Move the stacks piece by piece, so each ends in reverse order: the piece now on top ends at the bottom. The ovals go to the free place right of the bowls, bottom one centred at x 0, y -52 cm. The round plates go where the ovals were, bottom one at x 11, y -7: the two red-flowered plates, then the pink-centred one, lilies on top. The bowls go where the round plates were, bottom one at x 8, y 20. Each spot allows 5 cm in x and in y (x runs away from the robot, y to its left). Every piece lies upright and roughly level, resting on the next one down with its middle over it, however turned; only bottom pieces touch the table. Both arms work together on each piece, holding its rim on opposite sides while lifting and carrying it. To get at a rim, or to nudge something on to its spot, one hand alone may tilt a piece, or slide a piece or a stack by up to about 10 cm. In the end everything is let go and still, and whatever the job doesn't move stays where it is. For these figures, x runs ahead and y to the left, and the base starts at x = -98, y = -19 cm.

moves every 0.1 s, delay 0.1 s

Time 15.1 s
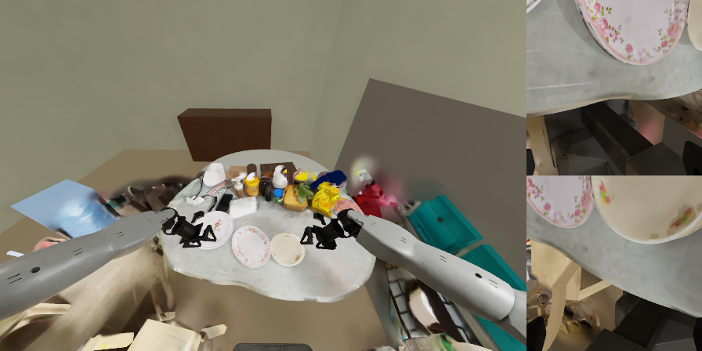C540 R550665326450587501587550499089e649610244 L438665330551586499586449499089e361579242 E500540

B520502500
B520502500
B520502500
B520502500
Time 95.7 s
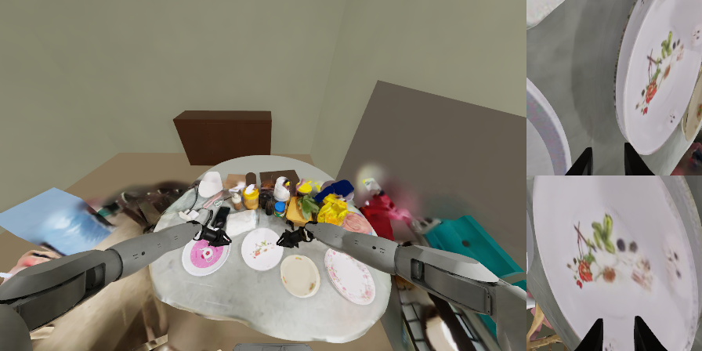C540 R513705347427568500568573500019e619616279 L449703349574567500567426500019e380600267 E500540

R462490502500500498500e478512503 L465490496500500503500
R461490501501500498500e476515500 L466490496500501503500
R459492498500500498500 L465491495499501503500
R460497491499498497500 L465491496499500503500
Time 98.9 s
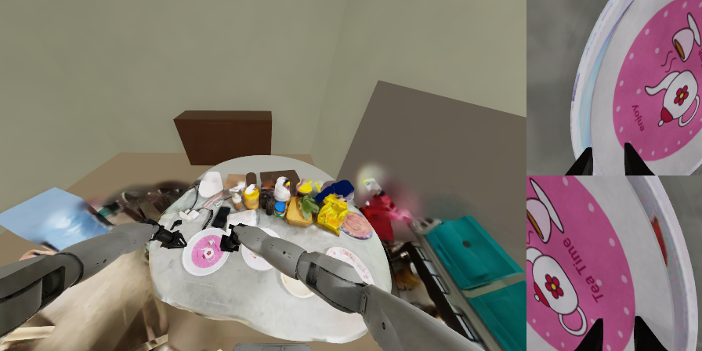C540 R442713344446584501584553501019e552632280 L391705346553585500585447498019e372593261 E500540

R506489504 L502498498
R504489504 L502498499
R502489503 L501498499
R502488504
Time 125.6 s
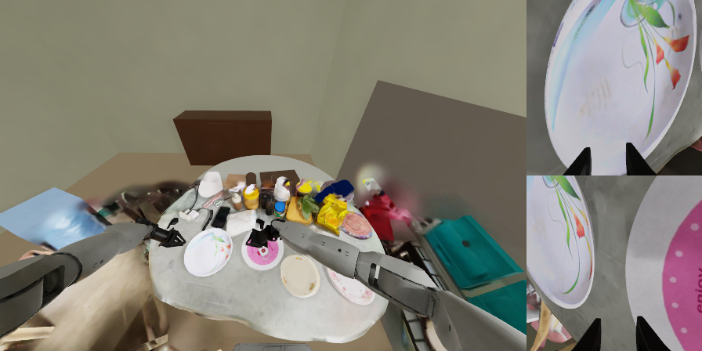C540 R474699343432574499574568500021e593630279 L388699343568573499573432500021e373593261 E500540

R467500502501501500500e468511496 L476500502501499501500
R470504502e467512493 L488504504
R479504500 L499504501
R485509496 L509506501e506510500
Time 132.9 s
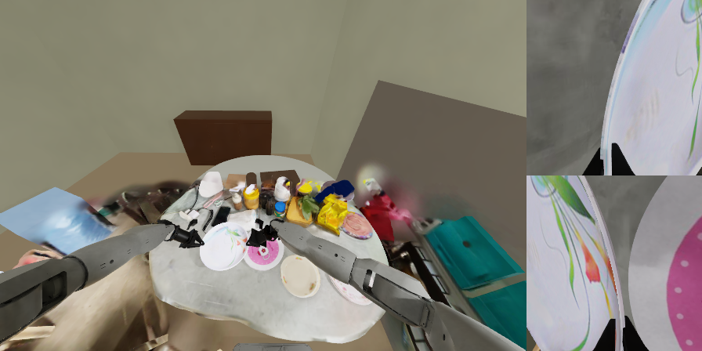C540 R479699346431572501572569500004e593634274 L421699346569573499573431500004e373595260 E500540

R540503500 L539500502500501500496
R539502500 L539501501e505498510
R539502500500500498497 L539500501500500501496e506497511
R539501500 L538497504
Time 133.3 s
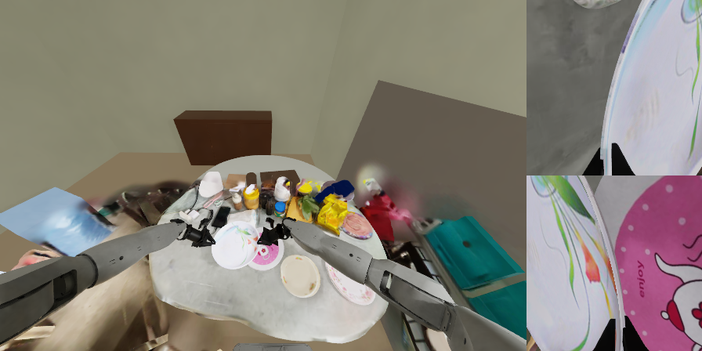C540 R494700346432573499573568500004e604631272 L436700346569573499573431501005e375597262 E500540

R538500503 L538495507
R540501503 L538499505
R540501502e526484499 L539499504
R539501501e526483499 L539500503
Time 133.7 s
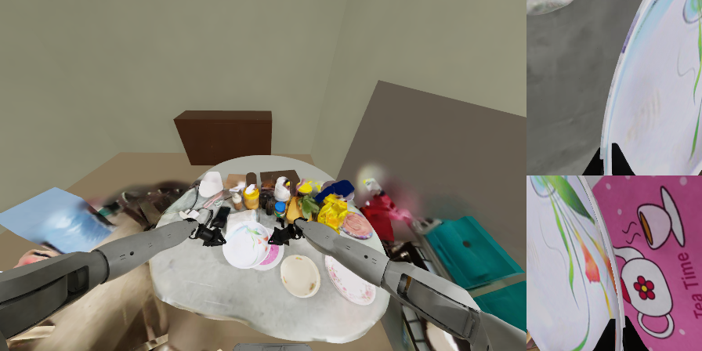C540 R508700348431572501572569500004e613628269 L450700348567574499574433500005e378599266 E500540

R539502502500499497497 L538500504501501500496
R534504501 L533501504e511502513
R527505500 L524502503501500501496e508500511
R519509498499500497497e510489503 L516504503
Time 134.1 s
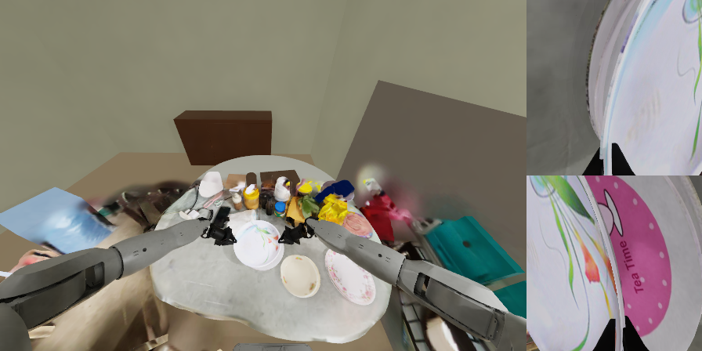C540 R521700349432573500573568500004e621623269 L463701348568573499573432500005e382601270 E500540

R514511499e507489506 L510507502500500503496
R512509501500499497497 L508508501
R510506501 L506507502
R509507499 L504506501
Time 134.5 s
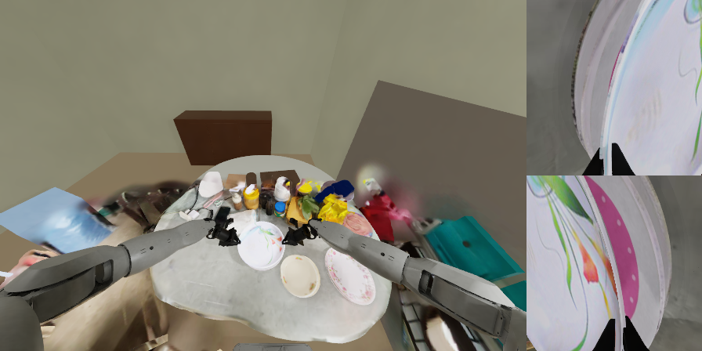C540 R525703349433574500574567499004e623621270 L467703349567575499575433500005e385602272 E500540

R506506498e504491505 L502505501
R504508496500499498496e503491507 L500506500501500502496
R504507498500499497496 L499507500
R504508500500499497496 L498507501
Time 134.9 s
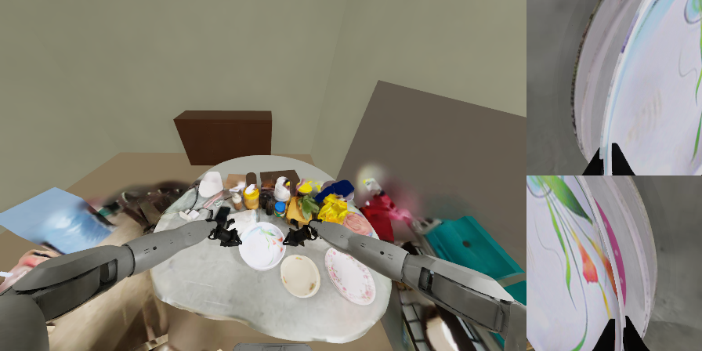C540 R526705349434575500575566499004e623619272 L468705349566575499575434500005e386603272 E500540

R502507498 L498507500
R502505497500499498514 L498504500500500502514
R502504496500499498510e501495504 L497502501500500502510
R501503496499499498507e501495504 L497502501500500501507
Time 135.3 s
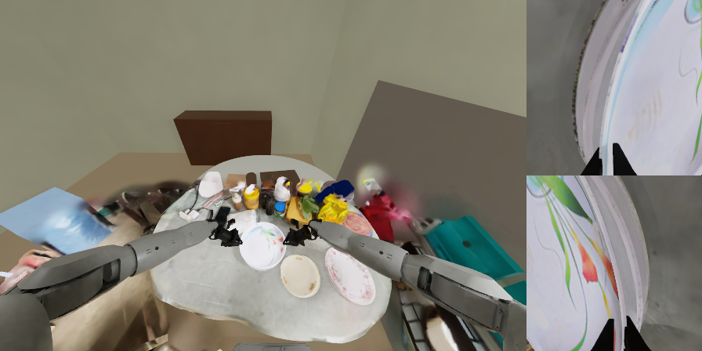C540 R526707349436576501576564500014e623619272 L468706350565576499576435500014e387604273 E500540

L498501500
L497501500
R501501498 L497500500
R501501497 L498500500
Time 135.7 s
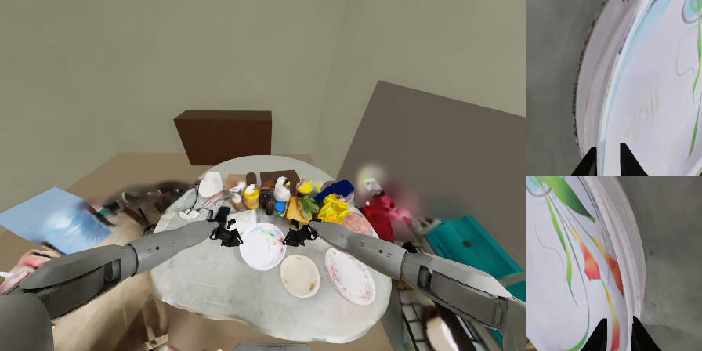C540 R526706349435576501576565500014e623618273 L468706350565576499576435499014e387604273 E500540

R501501498
hold
hold
hold
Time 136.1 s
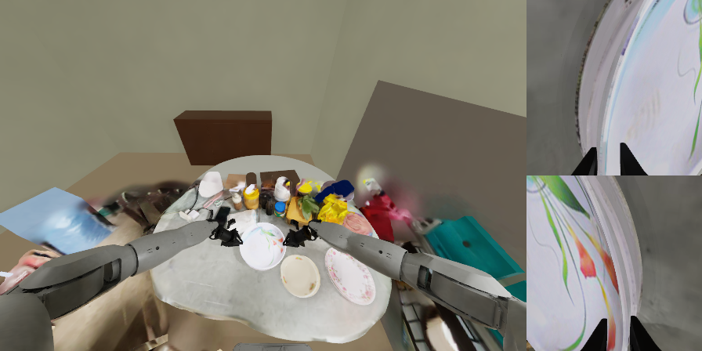C540 R527707349436577500577564500014e624618273 L468706350565576499576435499014e386603272 E500540

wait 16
R499498500 L499498500
hold
hold
hold
R506491500 L494491500
R513483500 L487483500
R518475499 L484474499
R524471502 L483470500
R527478498501499501512 L502475493501497500512
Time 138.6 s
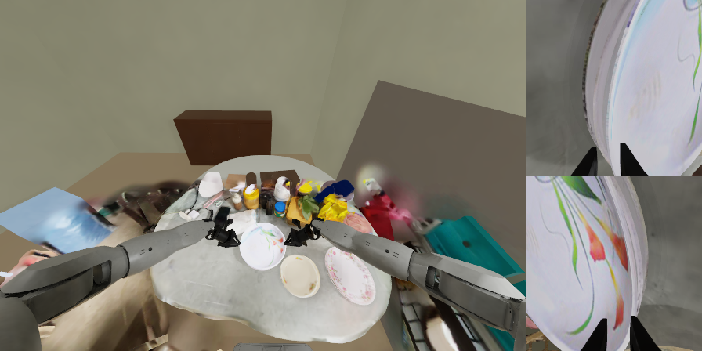C540 R531700348436577499577564500014e628615271 L463701347565576498576435499014e383601270 E500540

R527487492501497502512 L519485484501496500512
R529496487500496502508 L530493475500496498508
R529501484499496502500e520482493 L532499470499497498500
R529502483499497502500e519480495 L528501470498497499500
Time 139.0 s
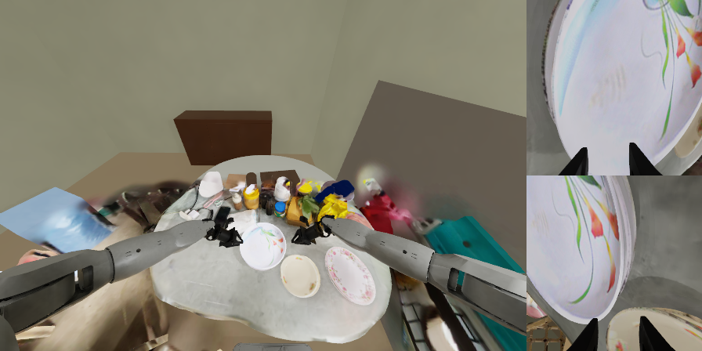C540 R540697344432573496573568504025e636610268 L472696342565576504576435503025e379599266 E500540

R530500486500496501500 L527499473499496499500
R529492494501497502500 L527498475500496499500e499512484
R529495492501497502500 L528498473499496499500e500515482
R528499487500497502500e515482495 L529501469499496499500
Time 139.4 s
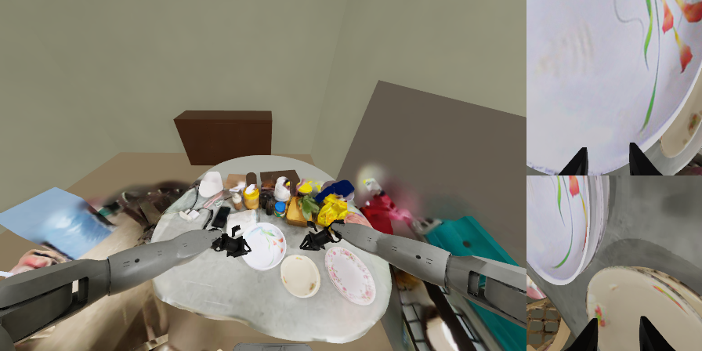C540 R550696339430571492570571508025e642604265 L482695334565576508576435507025e379602263 E500540

R529500485500496502500e515480497 L530502466498496498500
R530499487500496501500 L529501469498497499500
R528493495501497502500 L529499473499496499500e505516485
R528495492501497502500 L531497474500496498500e507520483
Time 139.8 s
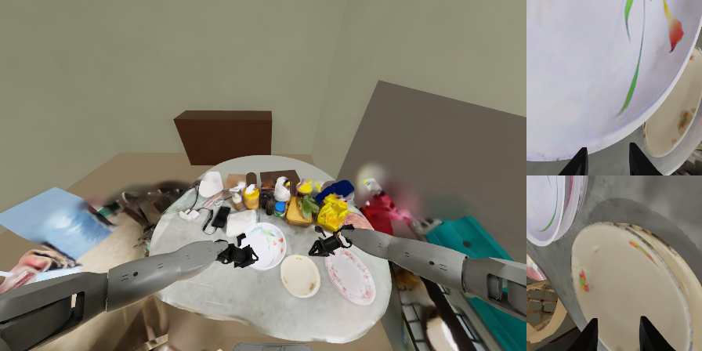C540 R559696332428568487567574512025e647599263 L492696323565576511575435512025e379607258 E500540

R528499487500496502500 L533500469499496498500
R529501485499496501500 L532502465498497499500
R530502485499497501500 L531501469499497499500
R527505487500497502500 L529500475500497498500e511520484
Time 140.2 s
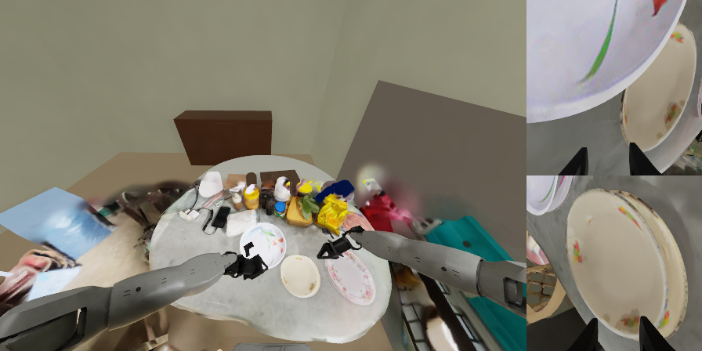C540 R568696326426565481563576515025e650597260 L504696312565574515573433517025e382614253 E500540

R526509489500497501500 L527502476500497499500e513523482
R510519492 L524511482
R494522495 L520517489
R488517496 L513514498
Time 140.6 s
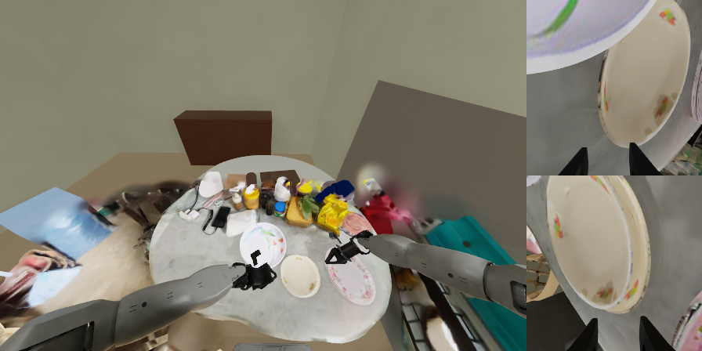C540 R576702324427565481563576516025e651597259 L513701305565574516572433519025e387621249 E500540

R484513495 L510510504e513513495
R487510496 L510508506e514514493
R489509496 L510511502
R492507497 L511510493
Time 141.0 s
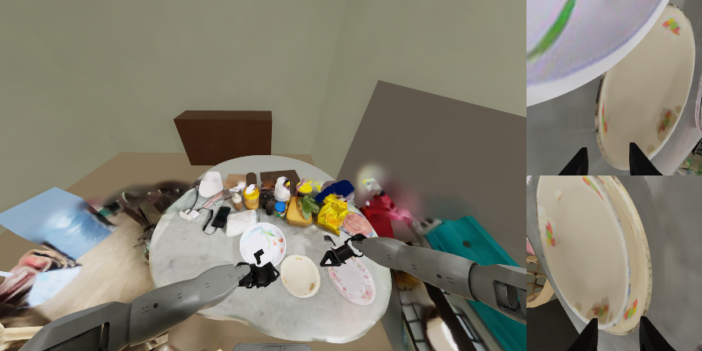C540 R569707322426564480562577517025e648600260 L516704310565574518571432519025e391626248 E500540

R494506497 L508506496
R494505498e497506497 L506504501
R496503498 L503502502e506506494
R496504497 L504502501e507507492
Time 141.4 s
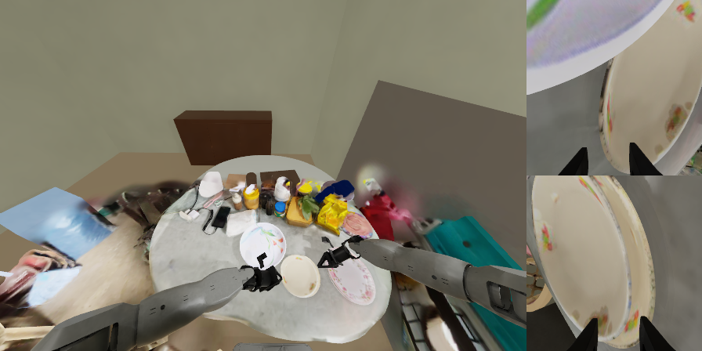C540 R567708322425564480562577516025e647602260 L518707308565574517572433518025e394629248 E500540

R497505496 L505504498
R496504498 L506506497
R495504497 L505504498
R497503498 L503501500
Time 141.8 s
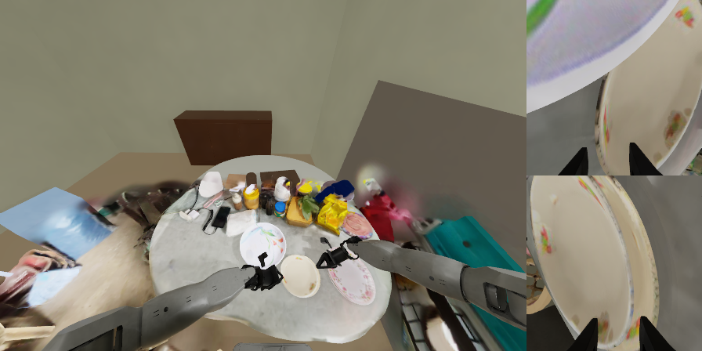C540 R566710321426564480562577516025e646604260 L519708309565574518571433519025e396631247 E500540

L502500500
hold
hold
L501498499
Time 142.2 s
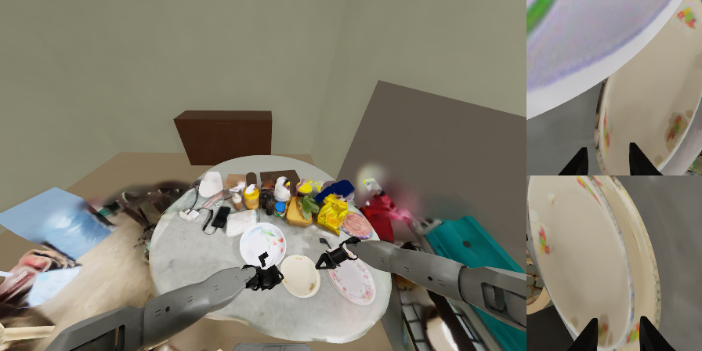C540 R565711321426564480562577516025e645604260 L520708309565574517571433519025e397631247 E500540

L500498499
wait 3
R499500500 L501500500
R498502499 L502502500
R496502499 L503503501
R495501498 L504502501
R495501499 L504502501
R496501499 L505502501e506505495
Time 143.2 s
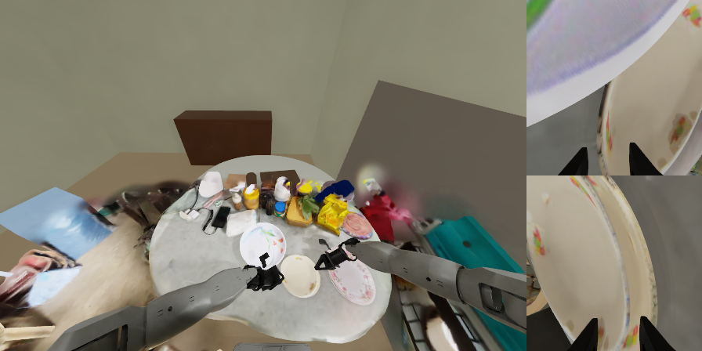C540 R564712320426565480562576517025e645605260 L521710309565574517572433519025e398632247 E500540

R496501499 L504502502e507506494
R496501499 L505503498
R496501499 L504503499
R496501499 L503503501
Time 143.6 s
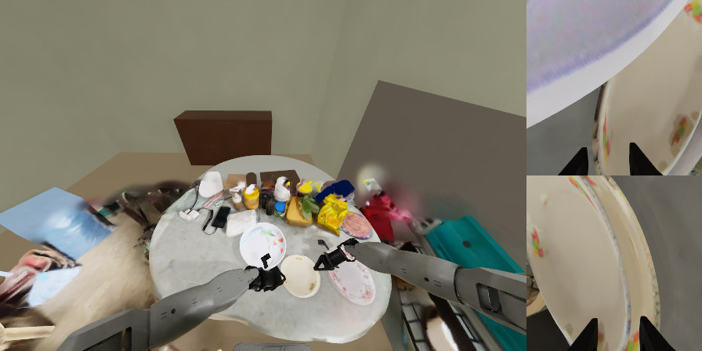C540 R563713320426565480562576517025e644606260 L523711309565574517571432519025e400634246 E500540

R495501499 L503502502
R495501499 L503501502
R496501499 L502500501
R496501500 L502500502
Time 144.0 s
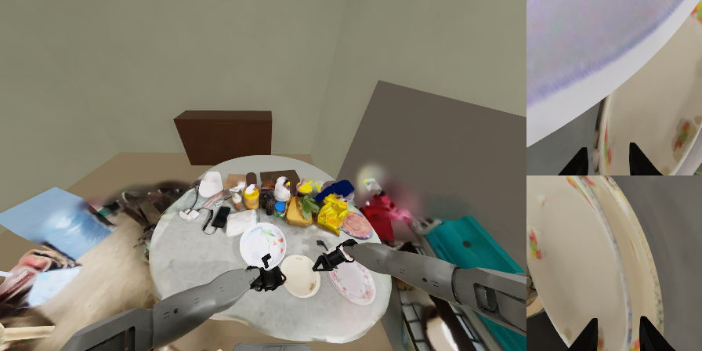C540 R562714319426564480562576517025e643607261 L523713309565574517572433519025e402635246 E500540

R496499500 L501500501500500500490
R496498499 L501500502500500500490
R497498499 L501499501500500500494e504503496
R498499499 L502499502e504503495
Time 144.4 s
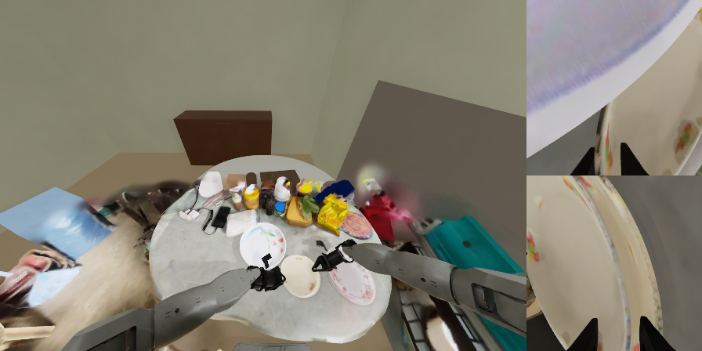C540 R562715319427565480563576516025e643607261 L524713310565574517572433518015e402635246 E500540

R499499500500500501475 L503500499500500499485
R499499500500500501475 L502500499500500499485
R497497499500500501488 L501498501500499500495
R495497498500499501494 L500499500500499500495
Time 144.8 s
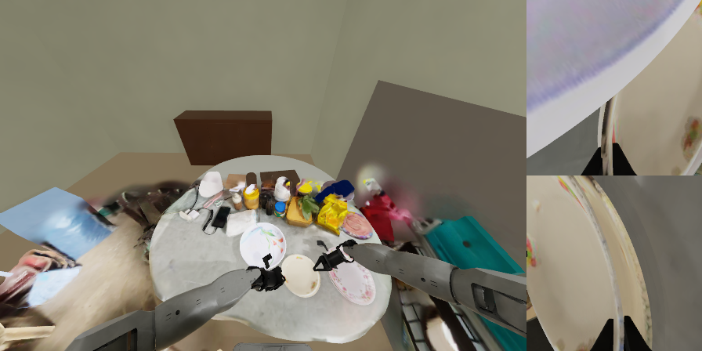C540 R562715320426565481563576516006e643607261 L524713309566574517571432518006e403636245 E500540

R496497498500499501495 L500499501500500500495
R496497499500500501495 L500498501
R496492499 L500493501
R497487498 L500490500
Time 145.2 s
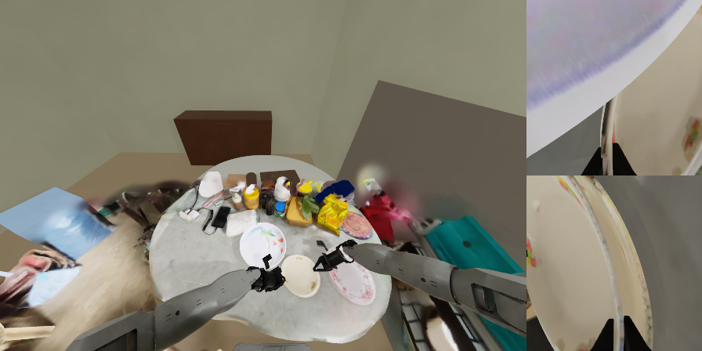C540 R562715320427566481563576516006e644607260 L524714309566574516572432518006e402636244 E500540

R498482499 L500486500
R498479501 L500483501
R498485501 L500488502
R497491501 L499494503
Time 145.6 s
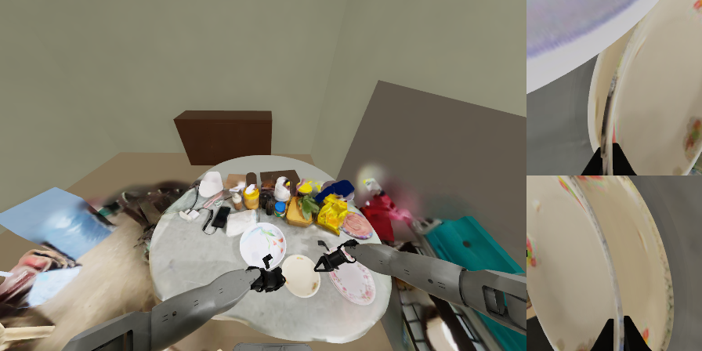C540 R562711319427565481563576516006e646605259 L524709308565574516572433518006e401635244 E500540

R497495501 L500497503
R497495500 L500497502
R497495500 L500497502
R497496500 L500498502
R497496500 L500498502
R497496500 L500498502
R498495500 L500495502
R498493500 L500494502500499498495
R498485500499500502495 L499486502501499494495
R498478500 L499479501502500491495
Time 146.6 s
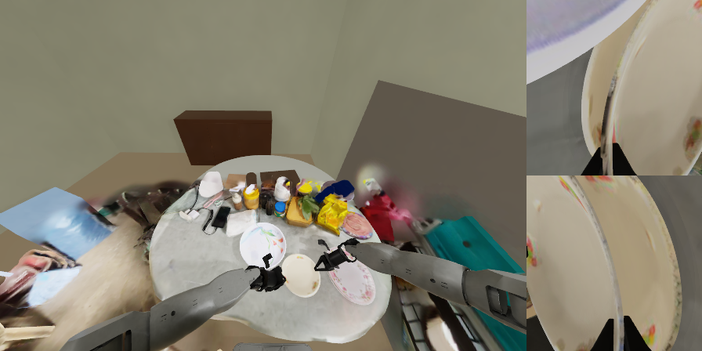C540 R562708319427565481563576516006e647603259 L524708308567572516570431518006e399634243 E500540

R490475501499500503495 L490474503503500489495
R484477503 L481472505503500489495e479487486
R474485505500501501496 L471480507502500493496e478486486
R469493505 L465489508501501497496
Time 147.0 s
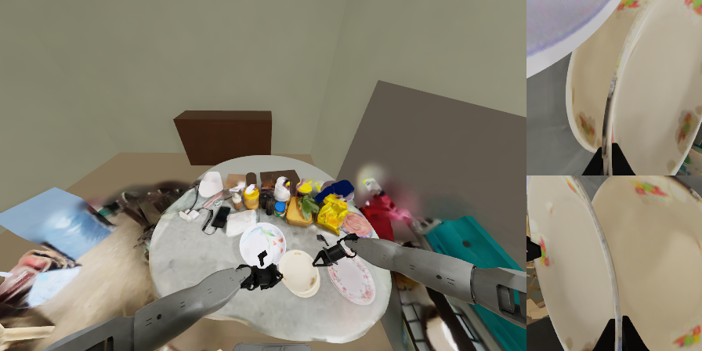C540 R555698322423561482560579515004e647602260 L517699310576562518561422515005e393630240 E500540

R466501503 L463496506
R465503504500501499497 L462497508
R465503505e485506516 L462496510501501500496
R465502505500501499497e484505517 L462496511e485486492
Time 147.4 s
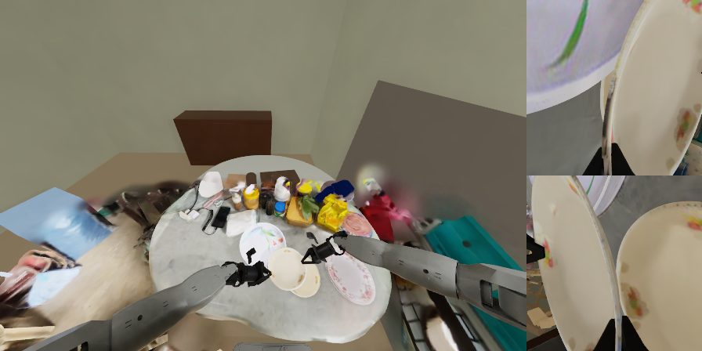C540 R541698323423561482560579513004e642605264 L503699312576563516561422514004e385624237 E500540

R466502506500501498497 L462496512501501500496e487487492
R466500507 L464495512
R466502505500501498497 L464497509500501500497
R465503505 L462498509
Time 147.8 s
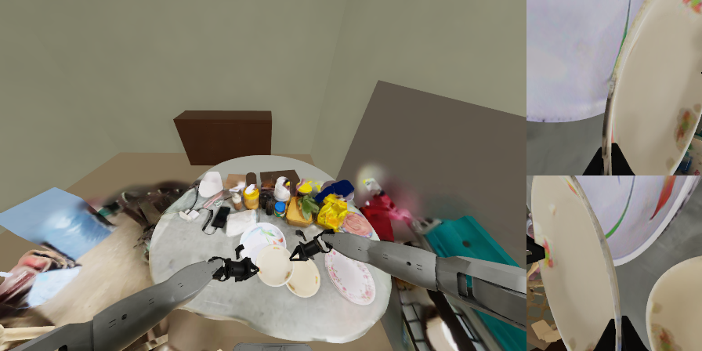C540 R527697326423562484560579512003e636609269 L489699315577562515561422513004e380619235 E500540

R465503505500501499497 L462496510500501500496
R465503506501501499497 L461496511
R465503506 L462496511501501500497
R466503505500501498497 L462496511501502501496
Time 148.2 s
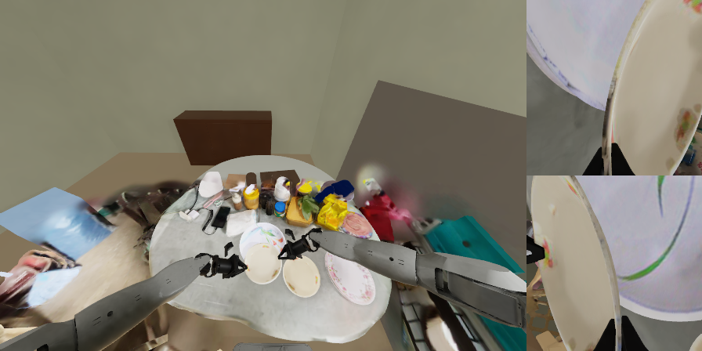C540 R513698328423562485561579512003e628613274 L475699318577562514561422512004e375613235 E500540

R465503506 L462496511
R465502506500502498497 L462495512
R465503506 L462496511500501500496
R465503506 L462497510
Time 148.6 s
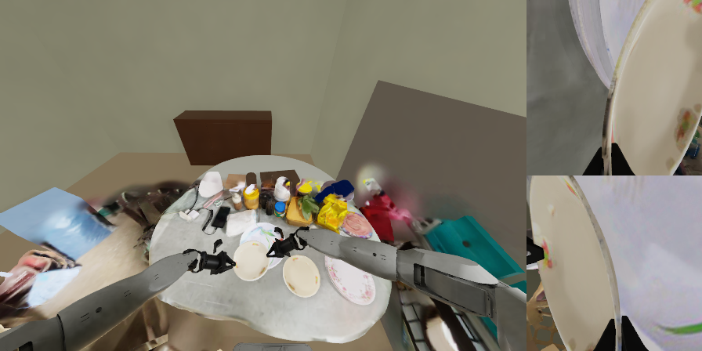C540 R499697331423562487562578510003e619617278 L460699321577563512562422511004e371609235 E500540

R466503506501501498497 L462496511500501501497
R466502506 L462496511
R465502506501501499497 L462495511501502500497
R465503506501501498497 L462496511
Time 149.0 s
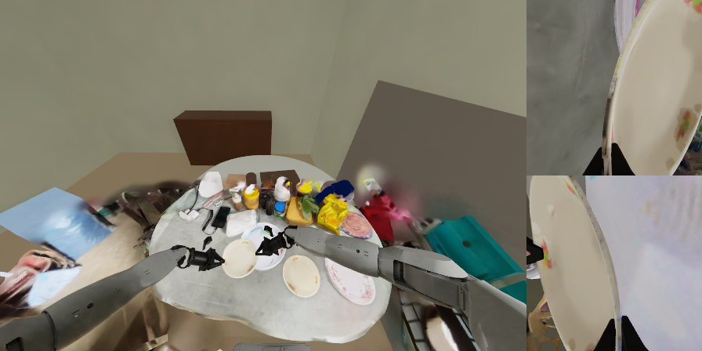C540 R485697333423562489562578509003e608621281 L446699325577563511562422509004e369605236 E500540

R465503506e468514501 L462496511500501501497
R465503505500501498497e467516499 L463496510e494485509
R465506503 L462497510500501501496e495485511
R465506502499501498497 L460496511
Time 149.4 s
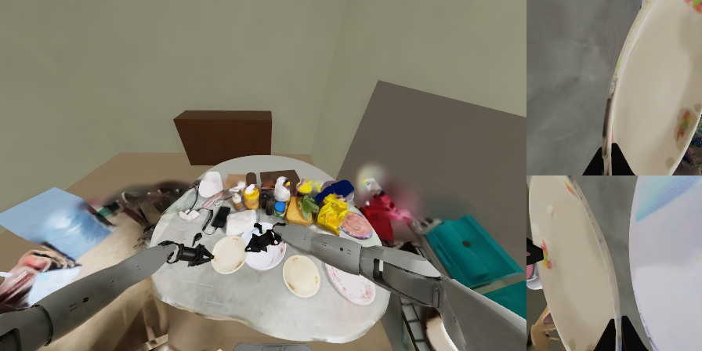C540 R471697336423563490562578508003e596625283 L432699328577563510562422509004e368602238 E500540

R465503506500501498497 L461494513500502501496
R465502505500501498497e464511498 L462495512
R466502506e463512496 L462495513
R466505504500501498497 L463497510500501501497
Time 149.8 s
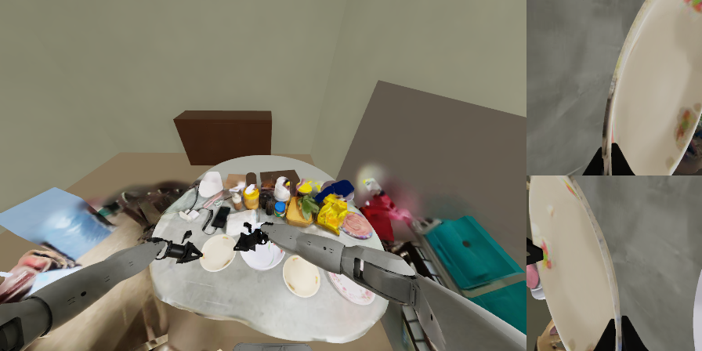C540 R456696340422563492562578507003e583628284 L417697332578562508562422507004e367599241 E500540

R466509501 L463499509e501492514
R467507503500501497497 L463499511500501501497e502492517
R469511505501501497497 L463502514
R470516505501501497497e458503495 L465508514501501503496
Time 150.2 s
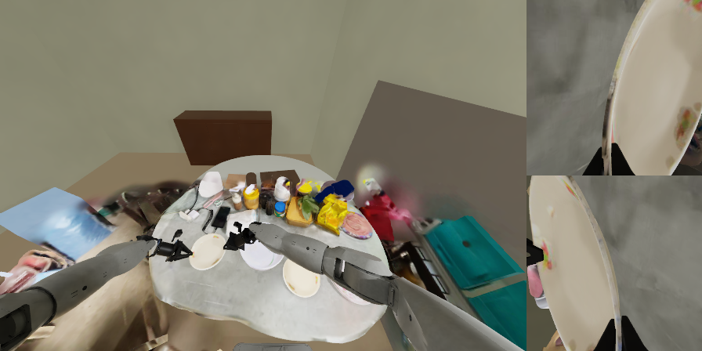C540 R442698340422562493562578505003e569630284 L403699334578563506563422506004e369599246 E500540

R482528504500501495497e462504493 L476519510
R492533499499500495497 L485524506
R499532495499500496497 L492522503499500502496
R504527496500499496497 L497518503
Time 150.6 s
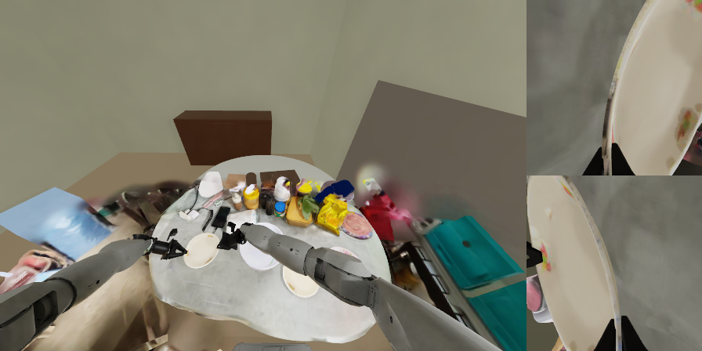C540 R436706342423564495563577505003e557631283 L396707336577563506563423506004e373603251 E500540

R505522499500499496497 L497514503500501503496e508502512
R506520498500499496497 L497512502e506500511
R505517497500499496497 L496507505
R506515499501499496497 L497506504
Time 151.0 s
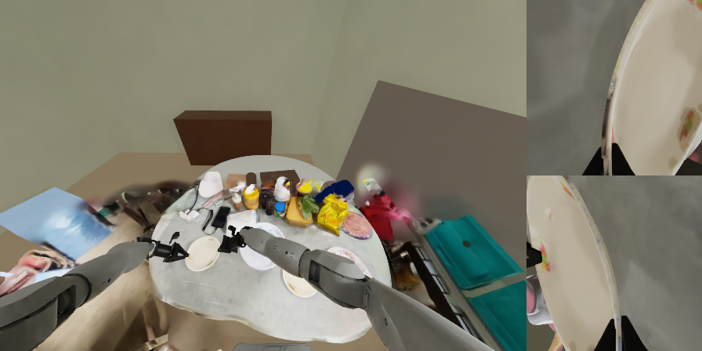C540 R436711342423564495564577504003e553631282 L396713336576564506564424505005e377606255 E500540

R506513499501499496497 L497505502
R506512498500499496497 L497505501
R506513498500498496497e496494504 L496505500
R506515498500498496497e495494504 L496507500499499502496
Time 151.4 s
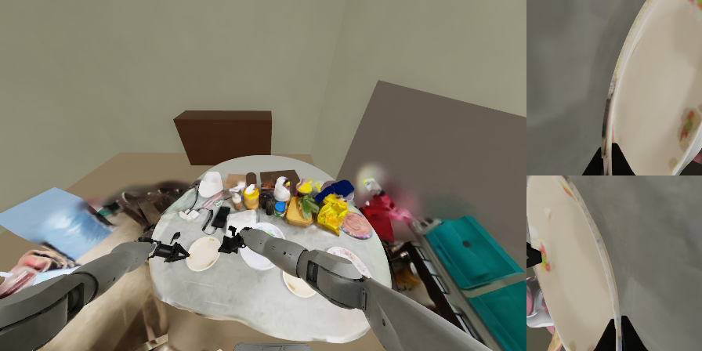C540 R435714342423564495564577504003e552631282 L396715336576565505565424505005e379607256 E500540

R507512499501498496497 L497504501
R507508499501499496514 L497501501500500502514e500495504
R507507498501499496512 L497500500500500502511e499494504
R506507498500499497509 L497496504500500501508
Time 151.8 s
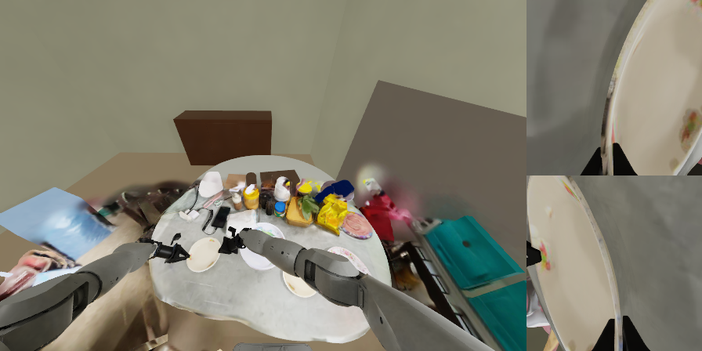C540 R435715341425566494565575506014e550630283 L396718335574567505567426506014e379608257 E500540

R508507502 L499495504
R508506503 L500496502
R507504503
R505502503
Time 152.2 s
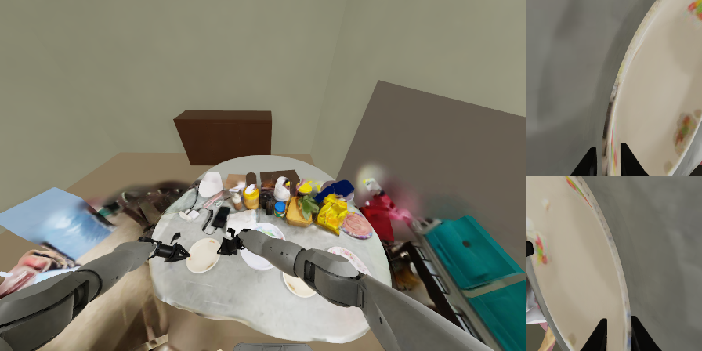C540 R435715341425566494565575506014e550630283 L395717337574567506566425505014e379607258 E500540

R503501502
hold
hold
hold
